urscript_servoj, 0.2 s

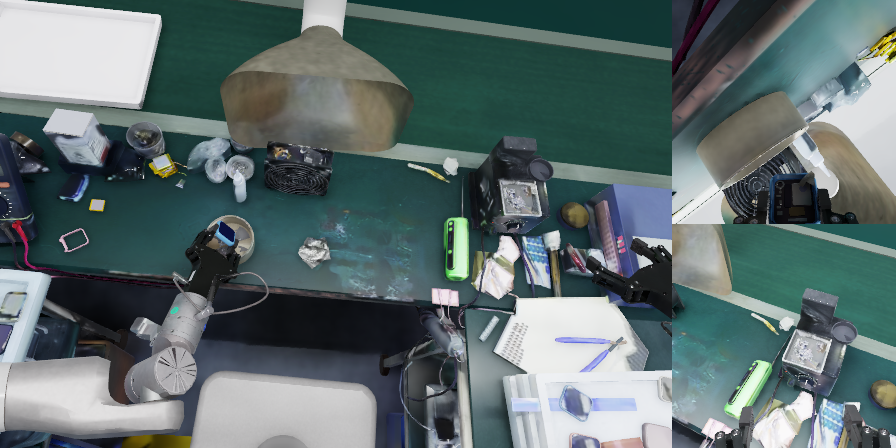R joints -21 41 54 -119 12 56 72, 359 -424 289, 75 33 -58, 42 -91 2, 70. L joints -38 57 93 -123 136 -23 -63, 403 144 82, 90 -13 -41, 36 75 55, 37. Camera 148 15 847, 37 -8 -93, 6 -99 11
servoj([-0.3605, 0.7132, 0.9358, -2.0825, 0.2019, 0.9853, 1.2585]) # right
rq_move(0) # right
servoj([-0.6599, 0.9874, 1.6263, -2.1481, 2.3719, -0.4017, -1.1045]) # left
rq_move(121) # left

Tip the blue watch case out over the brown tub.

servoj([-0.7941, 0.9664, 1.7698, -2.1549, 2.5625, -0.7736, -1.0254]) # left
rq_move(161) # left
